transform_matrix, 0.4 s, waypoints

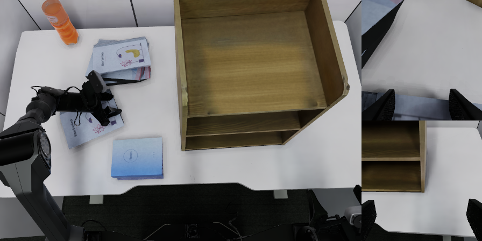R 101 -300 259, 86 7 -50, 6 -100 -2, 99. L 423 253 38, 22 -62 -75, -87 -48 13, 56. Camera 46 31 957, 32 1 -95, -3 -100 -2
right matrix: 0.503 0.065 0.862 0.101 0.012 -0.998 0.068 -0.300 0.864 -0.024 -0.502 0.259; gripper: 0.099
left matrix: 0.440 -0.870 0.224 0.423 -0.626 -0.476 -0.618 0.253 0.644 0.132 -0.753 0.038; gripper: 0.056

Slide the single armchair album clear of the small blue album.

left matrix: 0.534 -0.793 0.294 0.419 -0.584 -0.597 -0.550 0.309 0.612 0.122 -0.782 0.027
